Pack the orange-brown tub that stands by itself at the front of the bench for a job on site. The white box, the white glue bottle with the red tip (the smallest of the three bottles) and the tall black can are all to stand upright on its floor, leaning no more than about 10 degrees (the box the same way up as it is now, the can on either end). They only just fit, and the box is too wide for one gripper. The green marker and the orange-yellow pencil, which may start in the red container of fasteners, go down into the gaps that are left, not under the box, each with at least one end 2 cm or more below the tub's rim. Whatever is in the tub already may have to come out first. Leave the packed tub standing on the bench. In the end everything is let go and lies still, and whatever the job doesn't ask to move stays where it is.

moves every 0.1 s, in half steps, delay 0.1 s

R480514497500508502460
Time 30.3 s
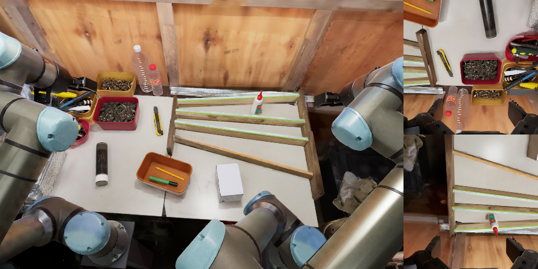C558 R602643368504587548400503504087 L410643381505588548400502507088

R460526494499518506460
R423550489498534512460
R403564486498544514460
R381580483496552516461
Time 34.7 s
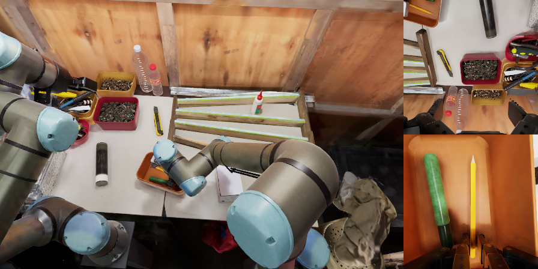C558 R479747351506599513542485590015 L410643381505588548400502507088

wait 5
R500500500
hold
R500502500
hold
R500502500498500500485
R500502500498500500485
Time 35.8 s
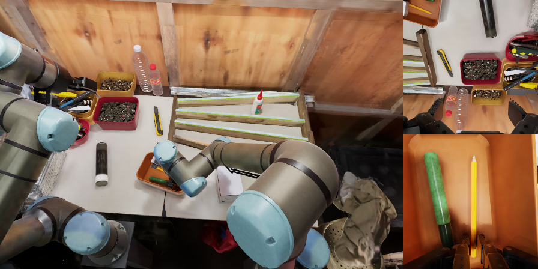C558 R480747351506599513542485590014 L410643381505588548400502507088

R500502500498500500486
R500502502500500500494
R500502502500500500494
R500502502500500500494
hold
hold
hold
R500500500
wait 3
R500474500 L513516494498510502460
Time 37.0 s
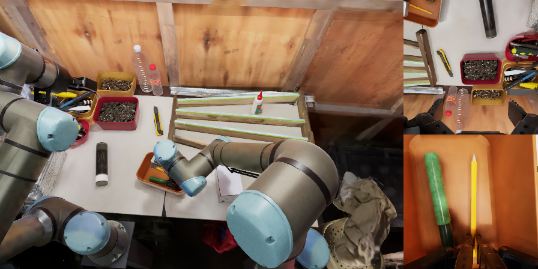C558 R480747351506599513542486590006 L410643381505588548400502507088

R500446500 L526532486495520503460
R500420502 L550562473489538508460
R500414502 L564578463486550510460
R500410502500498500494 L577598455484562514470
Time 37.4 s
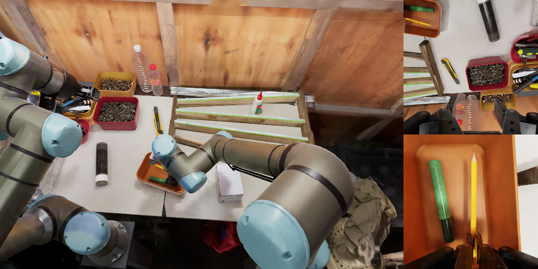C558 R480738351506599512542486590006 L416650378509590543402499522051

R500408500500494502494 L582602453484564512477
R507424491498490502494 L586606452482566514491
R517438482496486501494 L586604452482566514500
R545462452494478501494 L584606452482566516500
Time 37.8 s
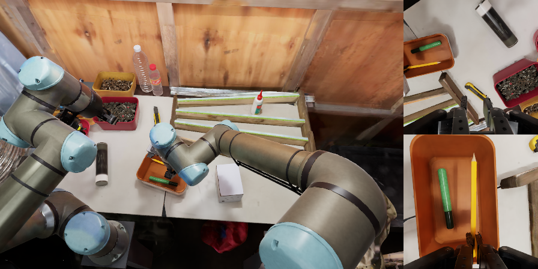C558 R480723350505599512538487592006 L431669369516595528420496559025

R571472429494472501494 L584606452482566514500
R595490405492468503494 L584606452482566514500
R602496400492468503494 L584606452482566514500
R597518401492466503494 L582606451482566514500
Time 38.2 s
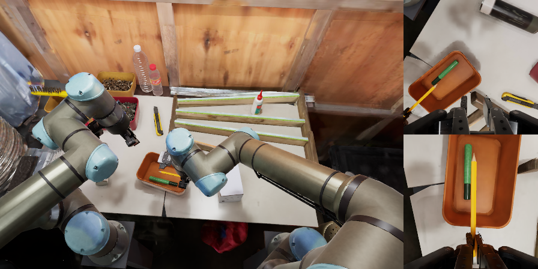C558 R494718336503600507521492597006 L446688360515598510452499588025

R590534408492466501494 L582606451482566514500
R557564442492470501494 L582606451482566514500
R531582470492474501494 L584606452482566514500
R507596493494480501494 L575596456484560512500
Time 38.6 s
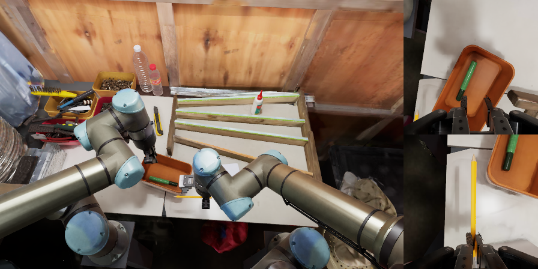C558 R508726322501600502501498600006 L461708352507600493492507599025

R505598497496486501494 L566586461484554512500
R500578498498494502494 L546562472489538508500
R500560498 L533544481493528507500
R500540498 L515518492498512502500
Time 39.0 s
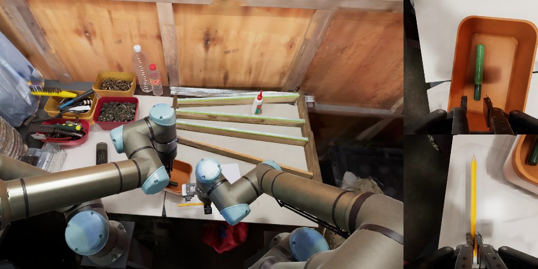C558 R508742322500600500493500600006 L472722345497599484522517596025

R500534500 L507508495
R500518500
R500508500
hold
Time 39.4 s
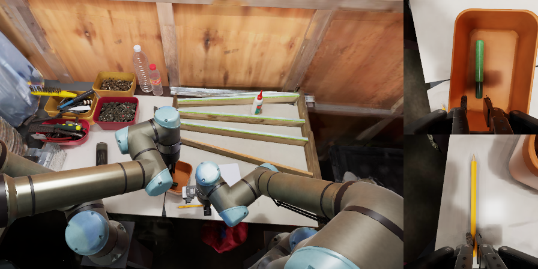C558 R508747322500600500493500600006 L474724344495598483525517595025

hold
R502502498500500500514
R502500500500500500512
R500500500500500500512
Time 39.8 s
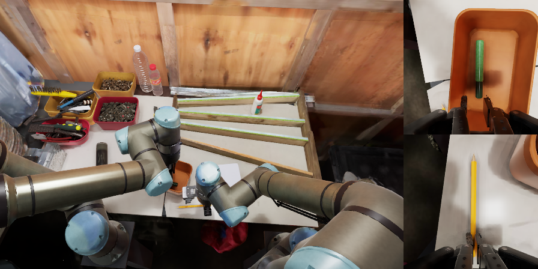C558 R508747321500600500493500600011 L474724344496598483525517595025

hold
hold
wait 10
R500472500 L500526500
R500442500 L500550500
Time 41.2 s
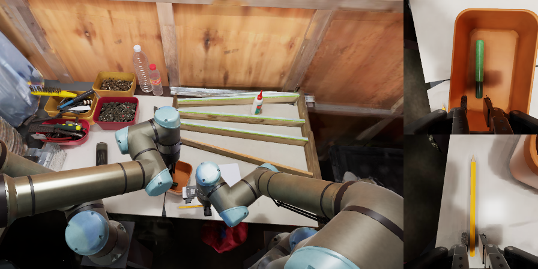C558 R508747321500600499493501600018 L474724344496598483525517595025

R500410502501500504500 L500576498
R500404500501498506500 L501582496
R505396505500498512500 L501576496
R511392508500498516500 L500562498
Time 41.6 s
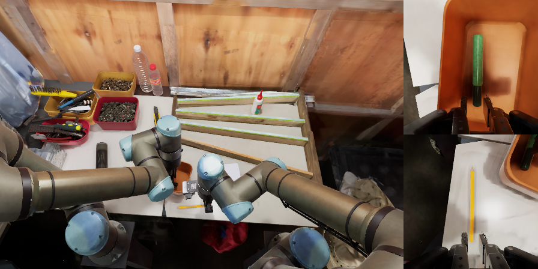C558 R508732321497600499492500600018 L474737344496598483525517595025

R548410529499500522526 L500544500
R580430546499500524526 L500536498
R614464563499500524525 L500522498498500500475
R624482566499498522512 L498514498498500500475
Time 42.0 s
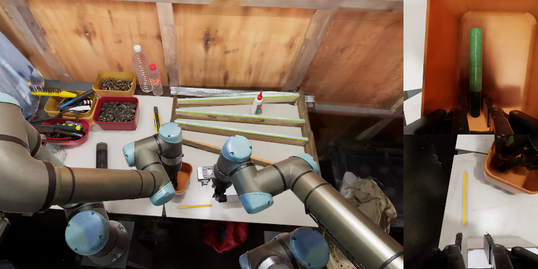C558 R518717327484599498492500600038 L474745344496598483525517595025

R631498570499498522500 L498506500498500500476
R629498569499500522500 L498504502500500502483
R603500553499500518500 L496498499500500502483
R577500541500500514500 L500500502500500500483
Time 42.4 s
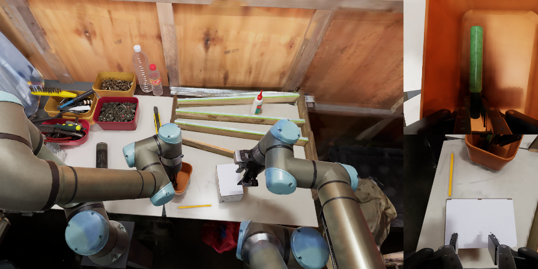C558 R541715339470595497491500600044 L474746343496598482525518595017

R500500500500500500500 L500500500
R500500500500500500500 L500500500
R493500495
R517502509
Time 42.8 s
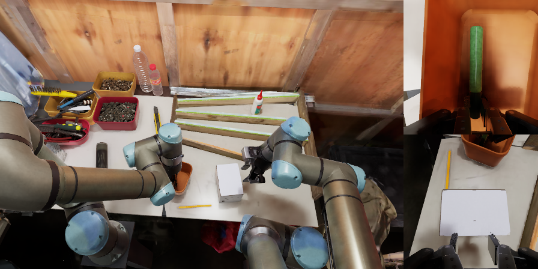C558 R545715342468595497491500600044 L474745343496598482525518595017

hold
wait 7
L500472500
L500444500
L500418502
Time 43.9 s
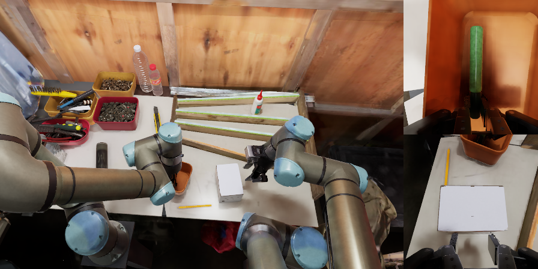C558 R546715342467594497491500600044 L474743343496598482525518595017

L497414504
L487410518502494498490
L475412533504490499490
L450412564508480499490
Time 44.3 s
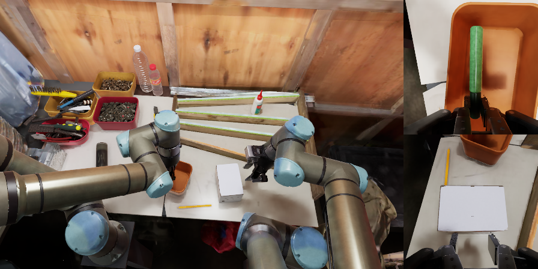C558 R546715342467594497491500600044 L472727345496598483523518596017

L435412584508476501490
L418436607512468500490
L413462613512466500490
L411520612514464500490
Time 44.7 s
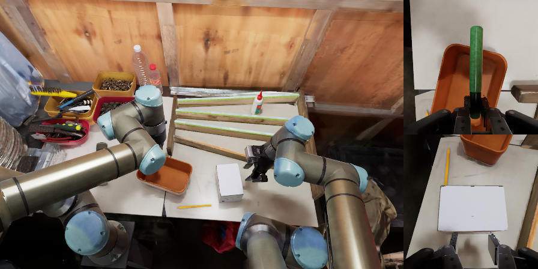C558 R546715342467594497491500600044 L460713361499599488507512599017

L418556607512466500490
L423596596512468500490
L427606588510470499490
L444606567508476501490
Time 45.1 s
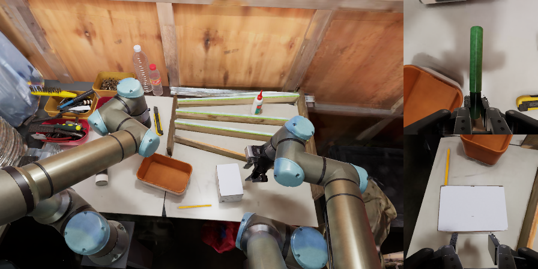C558 R546715342467594497491500600044 L446723380501600497486503599017

L456598550506482501490
L478578523502490500490
L489566506
L498546498
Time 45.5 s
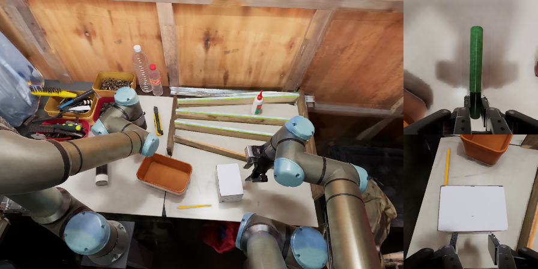C558 R546715342467594497491500600044 L439740389501600500475500597017

L498538498
L500522498
L498510498
L498502498
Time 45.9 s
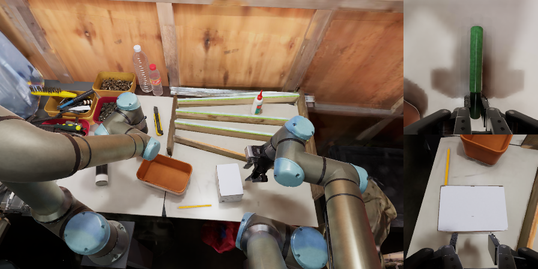C558 R546715342467594497491500600044 L439746389501600500475500597017

hold
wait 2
L500502498500500500514
L500502498500500500509
L500500500500500500509
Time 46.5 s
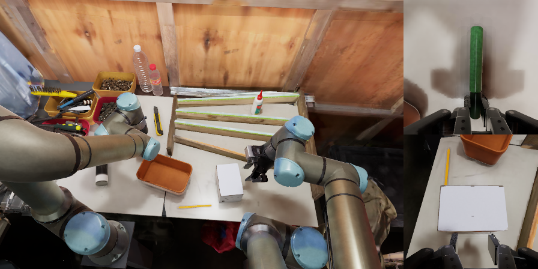C558 R546715342467594497491500600044 L439746389501600500475500597019

hold
hold
hold
hold
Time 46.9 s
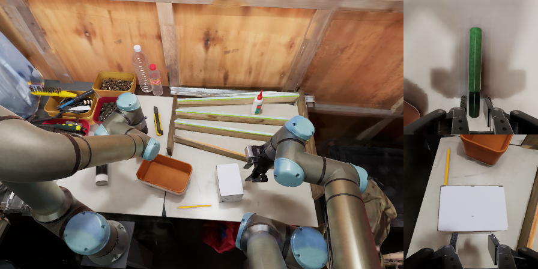C558 R546715342467594497491500600044 L439746389501600500475500597025

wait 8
L502472498
L505444497
L518416488501502496519
L529412482501504494519
L556408466503504490518
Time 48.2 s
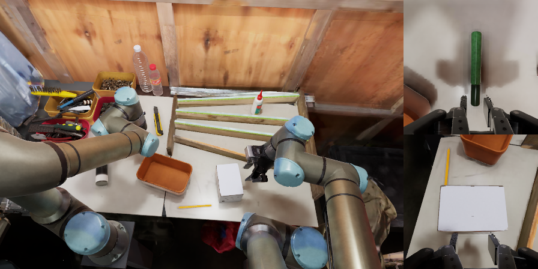C558 R546715342467594497491500600044 L440736387502600500476501597032

L573408454504506488506
L601428434502506486500
L614448424502508484500
L627470417502508484500
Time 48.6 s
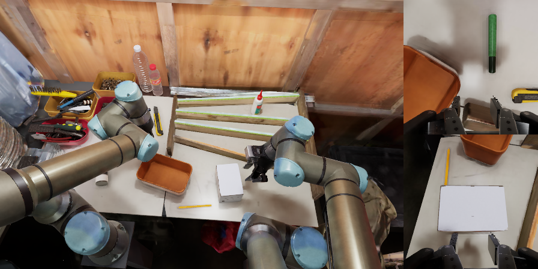C558 R546715342467594497491500600044 L455720378509600501479501598044

L627476417502508484500
L627488415502506484500
L627490415502506484500
L628496413502508484500
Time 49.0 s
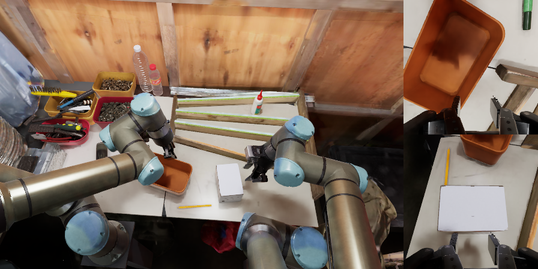C558 R546715342467594497491500600044 L478716363520598503484501599044

L627498415502508484500
L623502417502506484500
L619502420502506486500
L594502435501506490500
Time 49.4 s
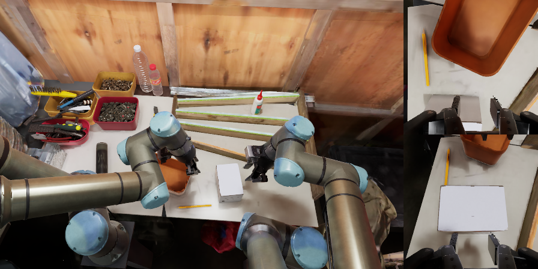C558 R546715342467594497491500600044 L502715348530595503489501599044

L572502450501504492500
L538500475
L518500490
hold
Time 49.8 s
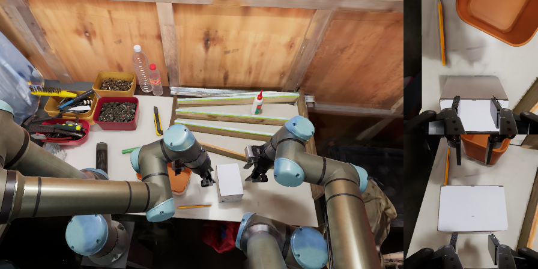C558 R546715342467594497491500600044 L513716340534594503491500600044

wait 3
R502524500 L504524501
R502548502 L508548499
R501570504 L508572499
R499572504500500502500 L508576499
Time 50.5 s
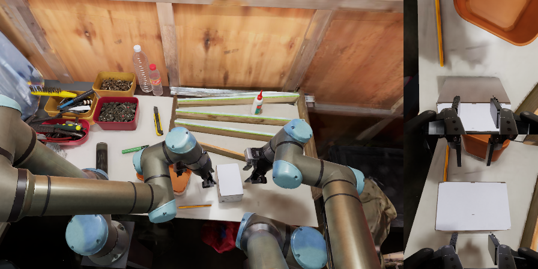C558 R547721342467594497491500600044 L515721340535594503491500600044

R494554501 L510556501
R490532501 L512534500
R486510500 L514512500
R482504499 L518506501
